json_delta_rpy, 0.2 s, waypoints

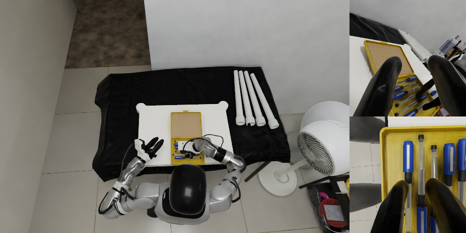R 248 -6 86, -6 44 -90, 99 11 -1, 18. L 261 131 209, 83 -55 0, -45 -68 57, 28. Camera -119 39 1155, 48 3 -88, 10 -100 2

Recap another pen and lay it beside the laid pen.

{"right": {"position": {"x": 3.9, "y": 5.3, "z": -3.3}, "rotation": {"roll": -1.0, "pitch": -1.2, "yaw": -0.2}, "grip": 0.26}, "left": {"position": {"x": 0.1, "y": 0.2, "z": -0.3}, "rotation": {"roll": 0.1, "pitch": 0.0, "yaw": 0.0}, "grip": 0.42}}
